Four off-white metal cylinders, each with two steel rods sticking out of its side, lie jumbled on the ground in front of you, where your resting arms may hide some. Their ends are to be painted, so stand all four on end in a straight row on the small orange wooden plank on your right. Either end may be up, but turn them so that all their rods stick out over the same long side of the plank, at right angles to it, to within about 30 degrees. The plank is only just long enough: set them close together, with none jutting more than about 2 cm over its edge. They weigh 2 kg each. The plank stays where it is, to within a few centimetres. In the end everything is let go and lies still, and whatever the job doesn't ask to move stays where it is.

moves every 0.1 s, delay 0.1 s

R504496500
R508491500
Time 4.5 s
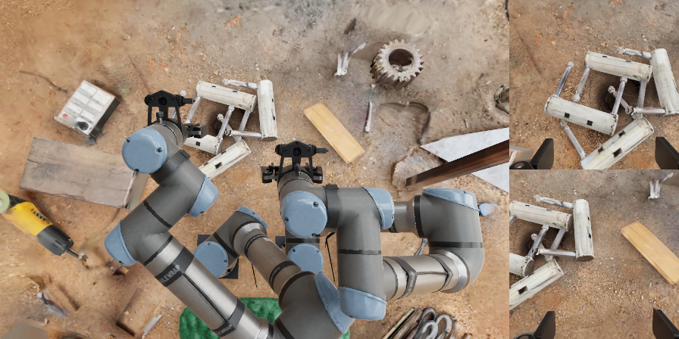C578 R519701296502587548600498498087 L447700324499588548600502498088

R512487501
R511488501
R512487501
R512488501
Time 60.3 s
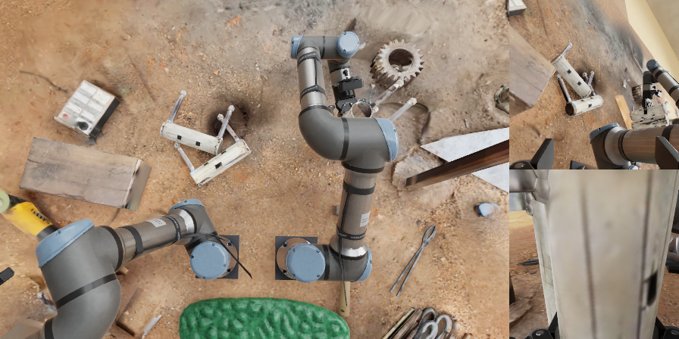C578 R587774344520526406402500479072 L348698232558547567561421502088

R500505500
R500505500
R500505500
R500504500
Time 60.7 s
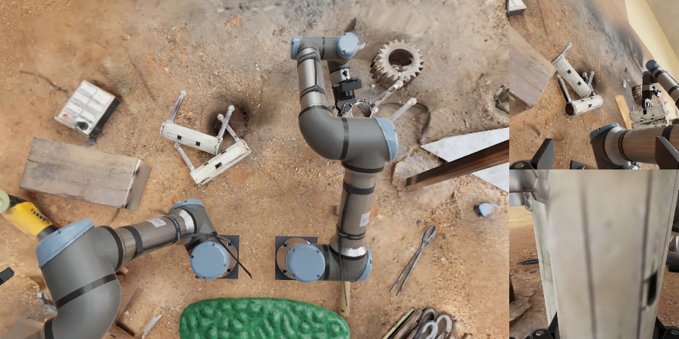C578 R587775344520526406402500479072 L348698232558547567561421502088

R500503500
R500502500
hold
hold
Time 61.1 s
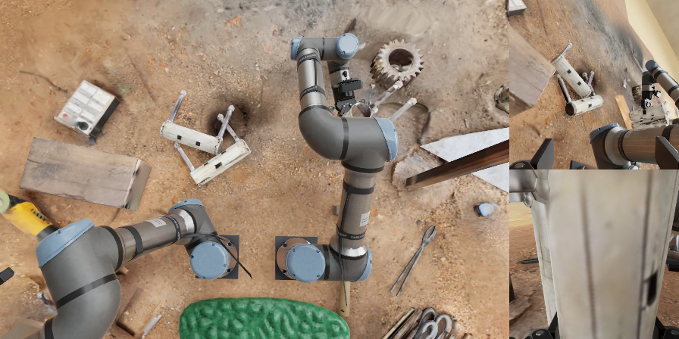C578 R587776344520526406402499479072 L348698232558547567561421502088

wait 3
R500501500
hold
R500502500
R500503500
R500503500
R500503500
R500503500
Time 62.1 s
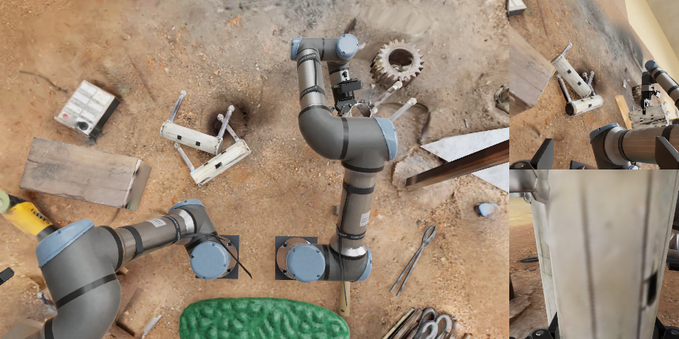C578 R587776344520526406402499479072 L348698232558547567561421502088

R500503500
R500503500
R500503500
R500503500
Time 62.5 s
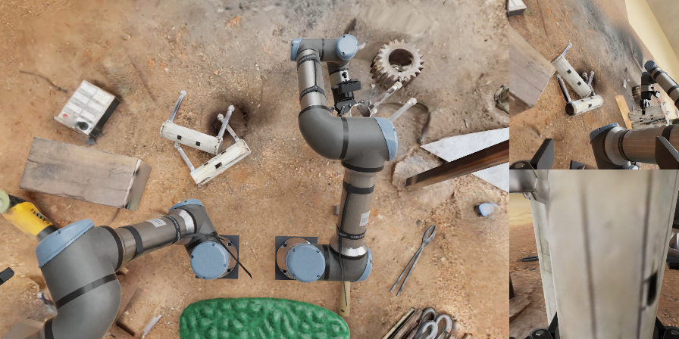C578 R587777344520526406402499479072 L348698232558547567561421502088

R500502500
R500502500
R500502500
R500503500
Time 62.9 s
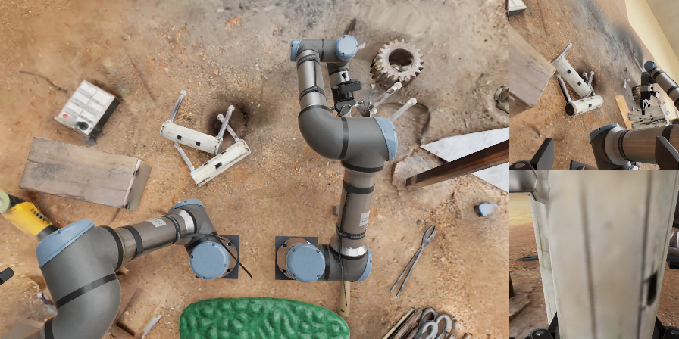C578 R587778344520526406402499479072 L348698232558547567561421502088

R500500500
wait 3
R500500500500500500515
R500500500500500500515
R500500500500500500515
R500500500500500500515
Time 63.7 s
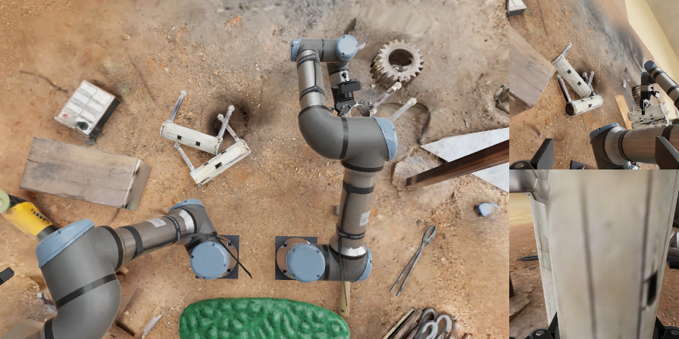C578 R587778344520526406402499479072 L348698232558547567561421502088

R500500500500500500515
hold
hold
hold
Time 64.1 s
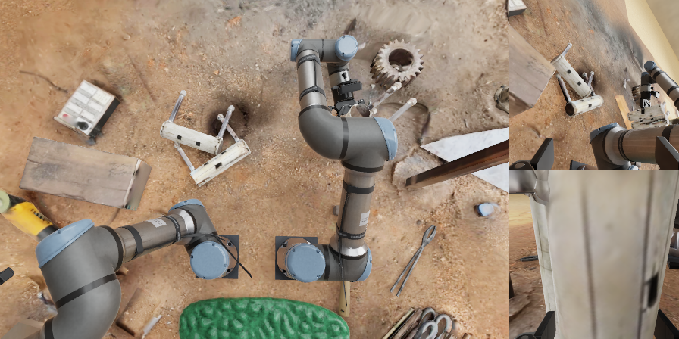C578 R587778344520526406402499479087 L348698232558547567561421502088

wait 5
R499494506
R497489512
R495478522
R493470531
R490461540501500502500
R488454547502501503500
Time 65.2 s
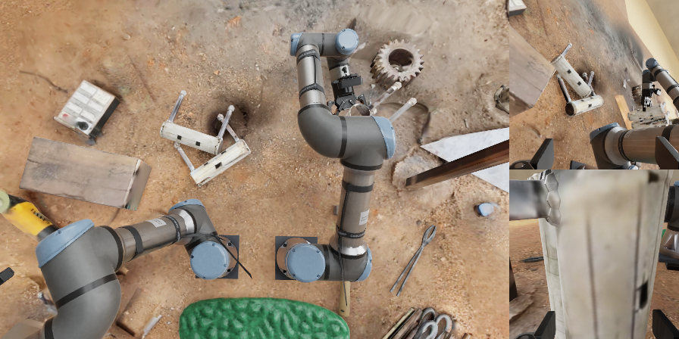C578 R586773348520527406402499479087 L348698232558547567561421502088

R488461540507502510500
R489469531511502516500
R491478522515502521500
R492485516518502524500
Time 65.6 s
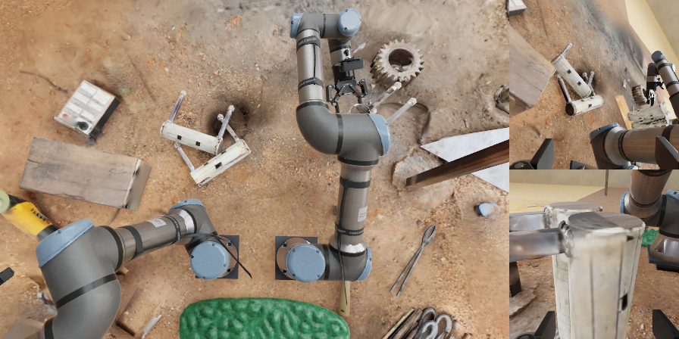C578 R583764359516534407402492481087 L348698232558547567561421502088

R493486513520502525500
R493487512521502525500
R493488511521501525500
R493488511522500525500
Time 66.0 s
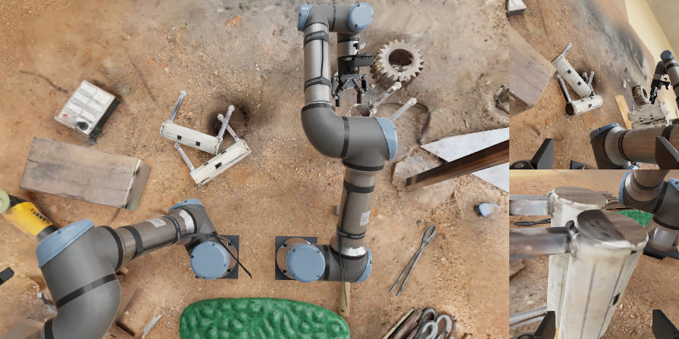C578 R581761362507549413405477480087 L348698232558547567561421502088

R492487512523499524500
R492487512524498524500
R491486512525497523500
R491486512525496523500
